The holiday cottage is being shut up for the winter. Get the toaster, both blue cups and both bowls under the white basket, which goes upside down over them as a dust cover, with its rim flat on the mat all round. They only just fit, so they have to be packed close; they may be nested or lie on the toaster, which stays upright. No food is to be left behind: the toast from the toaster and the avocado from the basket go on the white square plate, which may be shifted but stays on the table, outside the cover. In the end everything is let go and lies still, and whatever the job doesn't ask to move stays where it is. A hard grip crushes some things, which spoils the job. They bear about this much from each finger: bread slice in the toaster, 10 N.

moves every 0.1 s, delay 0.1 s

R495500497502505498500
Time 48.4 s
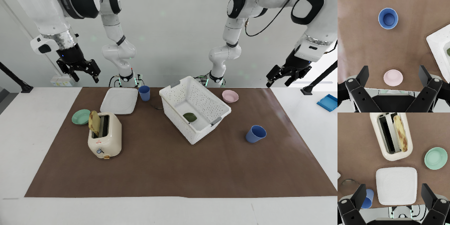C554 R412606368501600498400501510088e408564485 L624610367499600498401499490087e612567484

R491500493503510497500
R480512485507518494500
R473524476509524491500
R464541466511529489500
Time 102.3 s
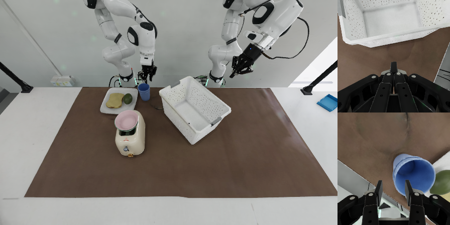C554 R466663435492599493428490432040e393569527 L586622398459590484459497591001e617571529

L507494500498500497500
L505494500498500497500
L504494500
L502495500
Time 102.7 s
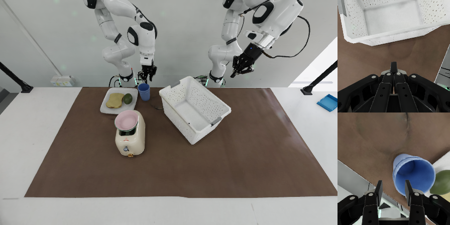C554 R466663435492599493428490432040e393569527 L588621399461591483459499591001e618571530

L500497499
L500499499
L499500498
hold
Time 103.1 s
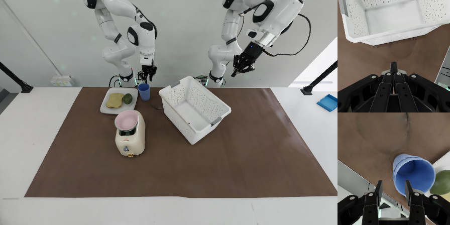C554 R466663435492599493428490432040e393569527 L588620399462591482459501591001e618572531

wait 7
R498511500
R497522499
R497533499
R496540498
R497537498
R497532497
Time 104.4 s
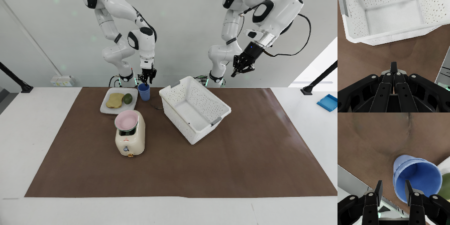C554 R465670435493600493428490432040e394569525 L588621398462591482459500591001e617571530

R498521497
R498512497
R498507497499501501460
R498504497498501501460
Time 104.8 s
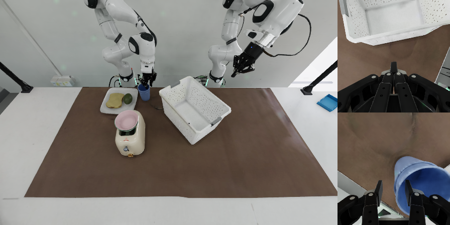C554 R465676435493600494428491431039e396567523 L588621398462591483459500591001e617571530

R498504497498501501463
R498504497498501501478
R498504498499501501494
R498504498499501501495
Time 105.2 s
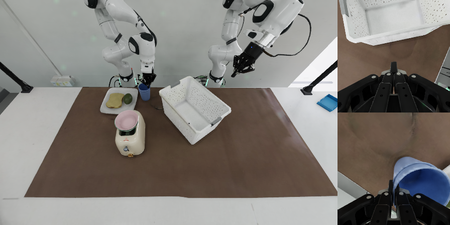C554 R465676435493600494428491431005e396567523 L588621398462591483459500591001e617571530

R498504498499501501495
R498504498499501501495
R497504498
R497504499
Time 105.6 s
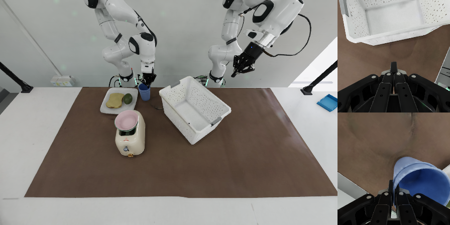C554 R466676435493600493427490432005e396567523 L588621398462591483459500591001e617571530

R497504499
R497504500
R501493497
R505483495
R508466488
R510450482
R511432469501499501495
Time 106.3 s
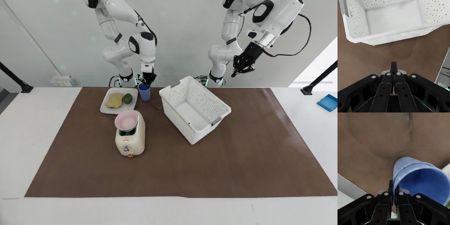C554 R466672433493599492427489432005e397567523 L588621398462591483459500591001e617571530

R511420459
R511417446502497500495
R512419438503497500495
R514427429504497501495
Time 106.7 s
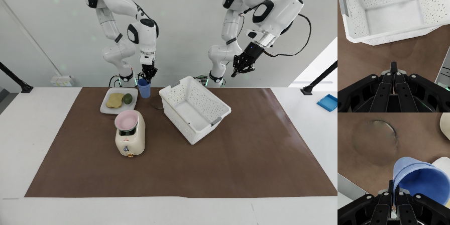C554 R470650420493599489427488433005e401566518 L588621398462591483459500591001e617571530

R516434424504496501495
R519442418505496501495
R520447414505496501495
R520452411504496502495
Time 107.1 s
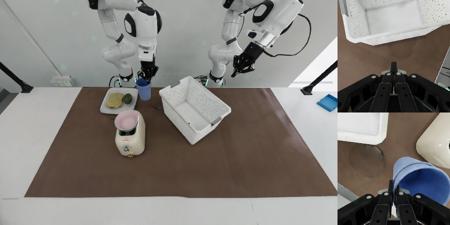C554 R474636400494599489428488432005e408564504 L588621398462591483459500591001e617571530

R521455409504496502495
R522458409502496501495
R523459408501496500495
R523459407492496496495
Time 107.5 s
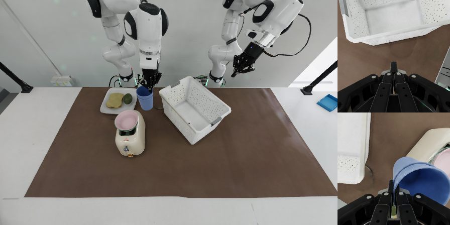C554 R480627374493599490429488431005e419566481 L588621398462591483459500591001e617571530

R523458407483496493495
R521461408477496490495
R519463411475496490495
R514479415478495492495
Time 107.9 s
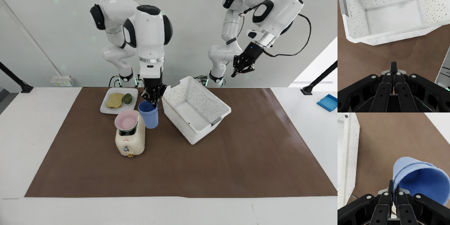C554 R487621344502596473429483432005e426574464 L588621398462591483459500591001e617571530

R511494415481495494495
R504524430490495498495
R499547443499496502495
R492563466508496506495
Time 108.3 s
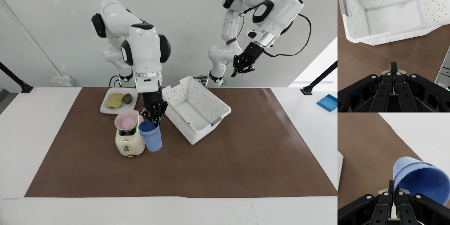C554 R490626321509590458429477434005e428580454 L588621398462591483459500591001e617571530

R490568482513496508495
R487566497517496510495
R486562506520496511495
R488550508518496510495
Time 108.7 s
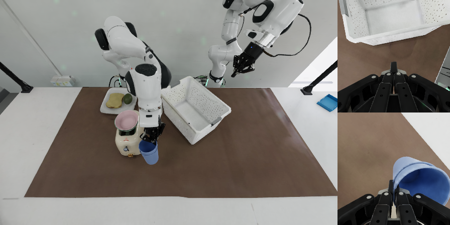C554 R485654316502596473431482430005e432591443 L588621398462591483459500591001e617571530

R491540507516496508495
R494525504512496506495
R497513502509496504495
R500498500505496502495
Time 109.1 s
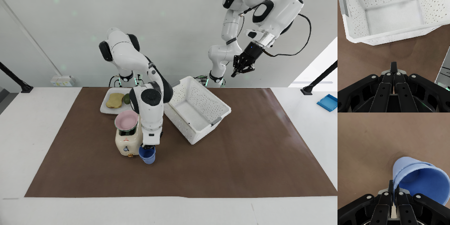C554 R481673319494599489433488427005e434602435 L588621398462591483459500591001e617571530

R502487500502496501495
R503482502501496501495
R503482503501496501495
R503482503501496501495
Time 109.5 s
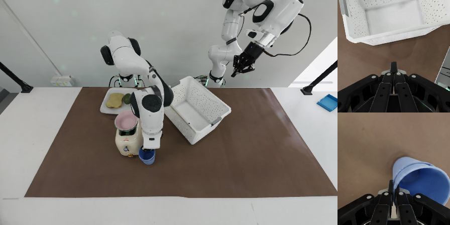C554 R481676318493599492433489426005e435606433 L588620398462591483459500591001e617571530

R503482503501497501495
R503484502
R504490501
R504496501
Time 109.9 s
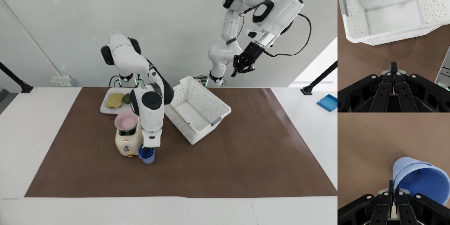C554 R480671319492599492435489425005e435606433 L588620398462591483459500591001e617571530

R503501501
R501503500
R499502500
hold
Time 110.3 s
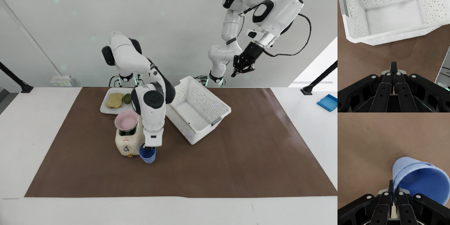C554 R481671319492599492435489424005e436607433 L588620398462591483459500591001e617571530

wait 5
R494499504
R489499508499500499495
R487501509
R486502512
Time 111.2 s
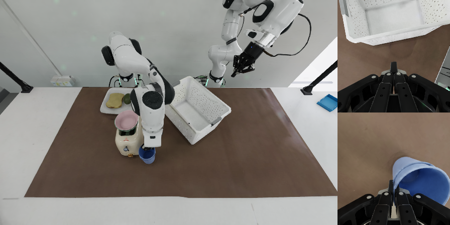C554 R481672318493599491435489425005e436606433 L588620398462591483459500591001e617571530

R489504514
R493506513
R495507511
R497508509
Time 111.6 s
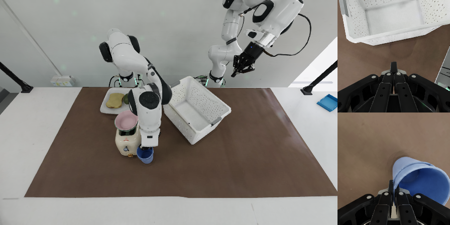C554 R478674319493599491435489425005e434603435 L588620398462591483459500591001e617571530

R497505508
R497502507
R497499507
R497498507
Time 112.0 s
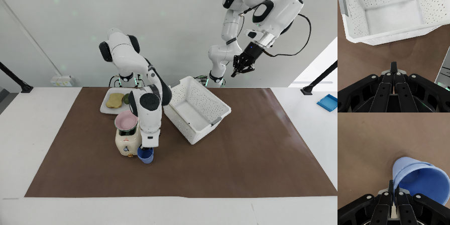C554 R478676320493599492435489425005e434602435 L588621398462591483459500591001e617571530

R497498507500500500517
R497498507500500500517
R496500507500500500517
R496503507501500500505
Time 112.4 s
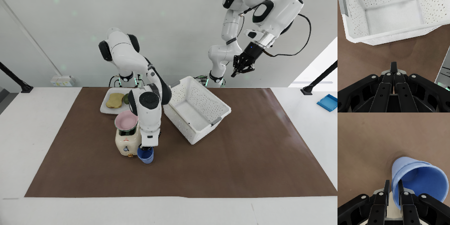C554 R478674320493599490435488425019e434601435 L588621398462591483459500591001e617571530

R497506507
R499507505
R501506502
R502503500
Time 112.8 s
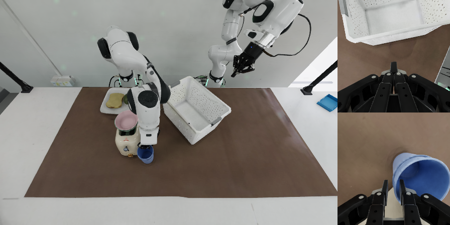C554 R477675322493599491435489425022e433599437 L588621398462591483459500591001e617571530

R503500499
R502499498
R502499498
R501499497
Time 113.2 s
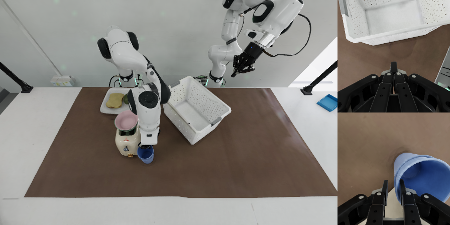C554 R477675322493599492436489424022e433599437 L588621398462591483459500591001e617571530

R501499497
R501499497
R501500498
hold
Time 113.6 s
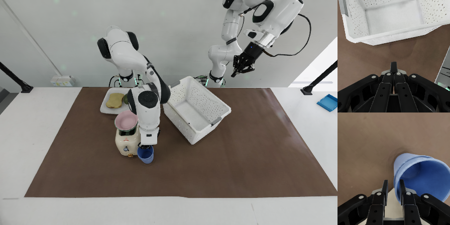C554 R477675322493599491435489424022e433599437 L588621398462591483459500591001e617571530

hold
R500502499
R500502499
hold
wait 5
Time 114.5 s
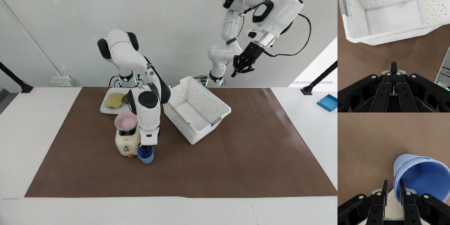C554 R477675321493599491435489424022e433599437 L588621398462591483459500591001e617571530

hold
hold
hold
R501489501
R502479502
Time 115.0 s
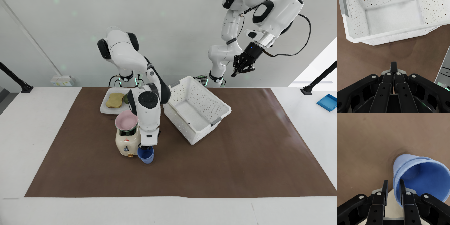C554 R477675321493599492435489425022e433599436 L588621398462591483459500591001e617571530

R503467504
R505460506499500499500
R514456515496501495500
R523455524493502491500
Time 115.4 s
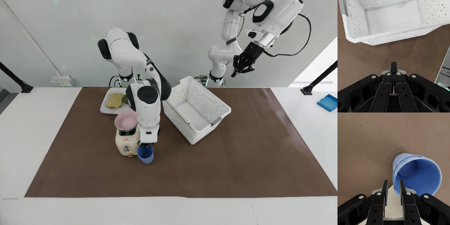C554 R479667321494599491435489425022e433598437 L588621398462591483459500591001e617571530

R535452539488504484523
R541450552484506479523
R542450565482507476521
R538451575481508474508
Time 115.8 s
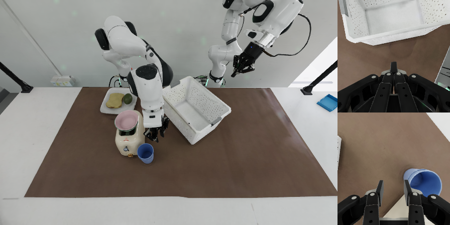C554 R496650326515596475430493429045e430585449 L588621398462591483459500591001e617571530

R534454579480509473500
R532458578479510472500
R525470571481510474500
R520479563482509476500
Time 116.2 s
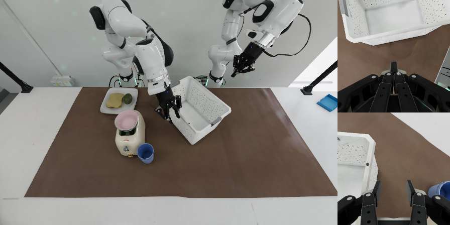C554 R511635341538581456424500435045e425572467 L588621398462591483459500591001e617571530

R508495549486508481500
R500506536488507484500
R492509523493505490500
R488506516496503495500
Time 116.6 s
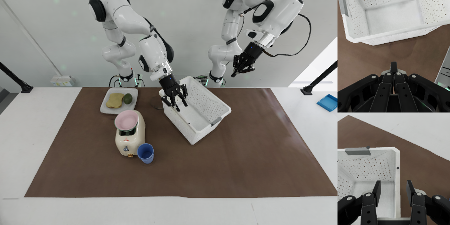C554 R519633353550563441420508440045e422567478 L588621398462591483459500591001e617571530

R487501512498502498500
R489496510
R489495510
R489496510
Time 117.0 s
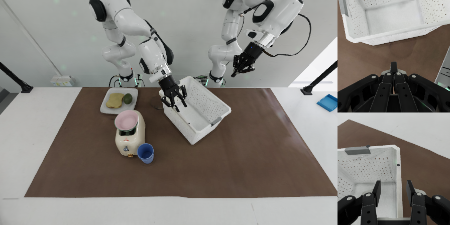C554 R519634353551562441420509441045e422567479 L588621398462591483459500591001e617571530

R490498511
R491501509
R494502506
R497503502
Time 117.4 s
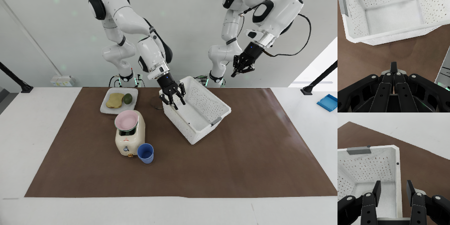C554 R517633356551561439419509442045e421566481 L588621398462591483459500591001e617571530

R499502499
R501501497
R502500497
R502500497
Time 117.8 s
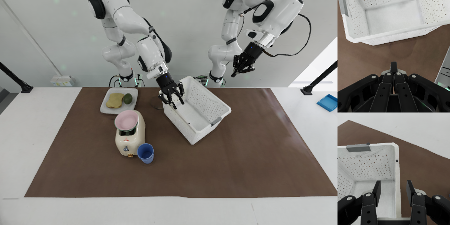C554 R516633357550562439419508442045e421566482 L588621398462591483459500591001e617571530

R503500497
R503500497
R503500497
R502500497
R502500497
R503510497
R503520497
R503531497
R502538498
R502536500
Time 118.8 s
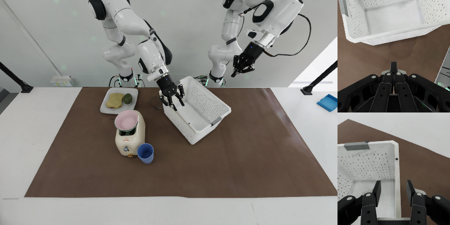C554 R516639356550562439419508441045e422567480 L588621398462591483459500591001e617571530

R502530501
R502522502
R502517503
R501512503
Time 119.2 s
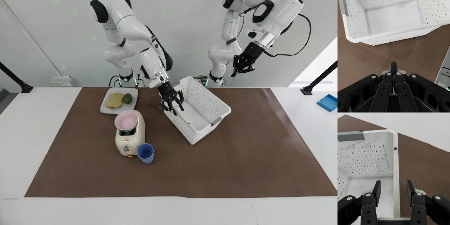C554 R517646356550562439419508441045e424568476 L588621398462591483459500591001e617571530

R499508502
R498505501500500500460
R498504501500500500460
R498504501500500500460
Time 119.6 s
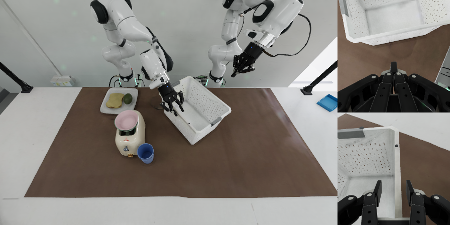C554 R517647356550562439419508441034e424569475 L588621398462591483459500591001e617571530

R498504501500500500473
R499503501500501500488
R499503501
R499503502
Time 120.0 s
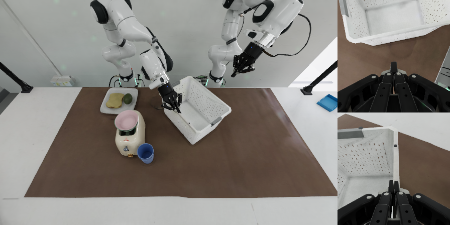C554 R517647356550561439419508441004e424569475 L588621398462591483459500591001e617571530

R499503502
R499503502
R499503502
R499503502
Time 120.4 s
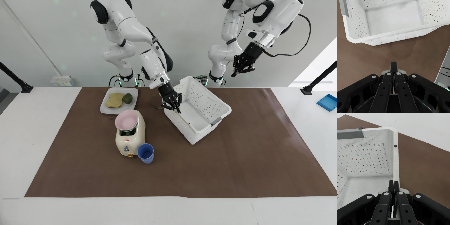C554 R517647356550561439419508441004e425569475 L588621398462591483459500591001e617571530

R499503502
R499503502
R499503502
R499503502
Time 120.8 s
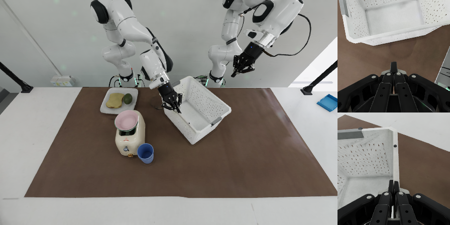C554 R517647356550561438419508442004e425569476 L588621398462591483459500591001e617571530

R499503502
R499503502
R499503502
R499503502
R499503502
R499503502
R499503502
R499503502
R499503502
R499503502
R499497502
R499490502
R499479502
R499468502
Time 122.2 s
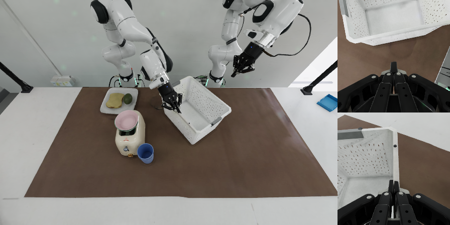C554 R517647356550561439419508442004e424568476 L588621398462591483459500591001e617571530

R499450502
R500432501
R500411500497498500496
R501397499495497501495
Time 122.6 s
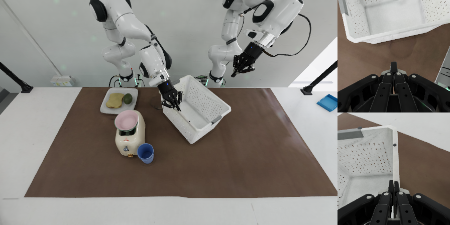C554 R516642356549564440419507441004e423567479 L588621398462591483459500591001e617571530

R501387499491492505495
R501384499487488510496
R499390498482483516496
R499396496477480520496
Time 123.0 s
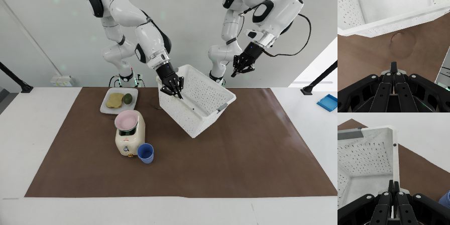C554 R516613356548563440425494434004e418565486 L588621398462591483459500591001e617571530

R499410495474479522495
R499420494473479524496
R499431494472480525496
R498437495472480526496
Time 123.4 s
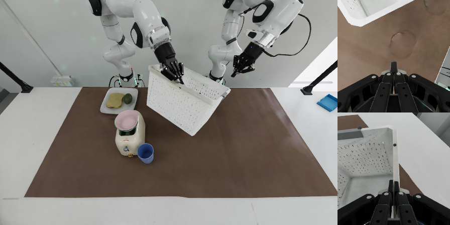C554 R516594353546559434446460426004e417564488 L588621398462591483459500591001e617571530

R497442495472481527496
R496445495471482528496
R495448494471483529496
R495450494471484529496
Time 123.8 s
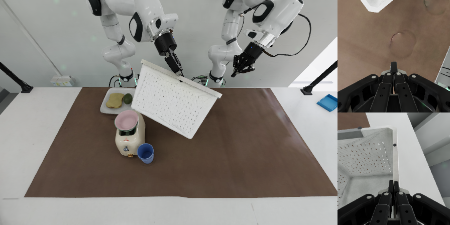C554 R515586351543555428476430433004e416564488 L588621398462591483459500591001e617571530

R495453493470484530496
R494455492470485530496
R493458490471486532496
R492460489471487532496
